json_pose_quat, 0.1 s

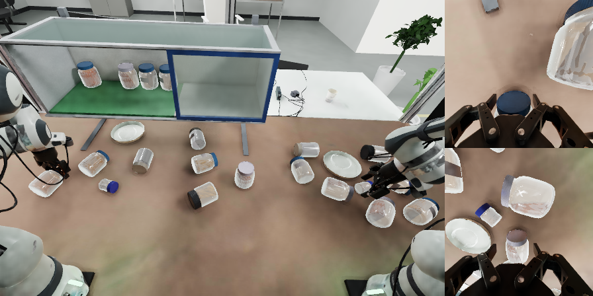R 367 -561 112, 16 29 -94, -91 41 -3, 88. L 438 770 29, -11 4 -99, -26 -96 -1, 87. Camera -144 34 822, 71 -1 -71, 2 -100 3
{"right": {"position": [0.367, -0.561, 0.112], "rotation": [0.150, -0.539, 0.825, 0.077], "gripper": 0.088}, "left": {"position": [0.438, 0.770, 0.029], "rotation": [0.011, -0.990, 0.132, 0.056], "gripper": 0.087}}

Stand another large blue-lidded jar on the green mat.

{"left": {"position": [0.438, 0.770, 0.030], "rotation": [0.011, -0.989, 0.133, 0.057], "gripper": 0.085}}
